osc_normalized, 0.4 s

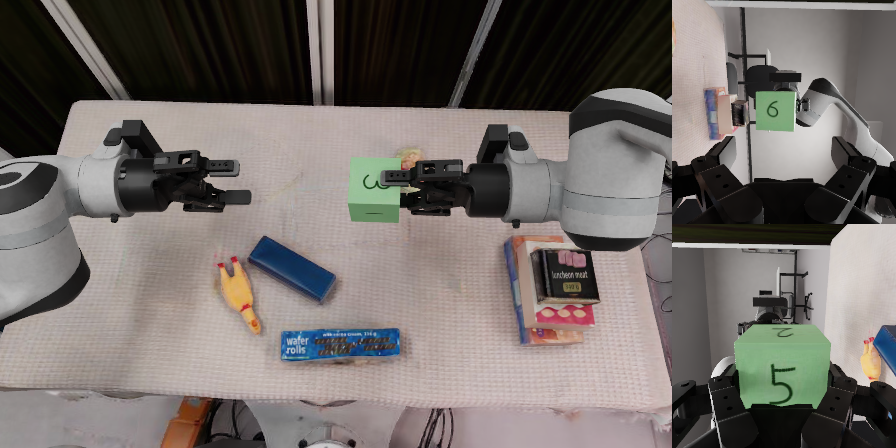R 469 -70 274, 0 99 -11, 2 -11 -99, 63. L 461 138 282, 8 -100 1, 0 1 100, 85. Camera 181 -4 868, 36 1 -93, 6 -100 1

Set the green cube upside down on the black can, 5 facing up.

[-0.051, -0.267, -0.025, -0.308, -0.033, -0.080, 0.44, -0.001, 0.100, -0.001, 0.000, 0.007, 0.000, -0.99]
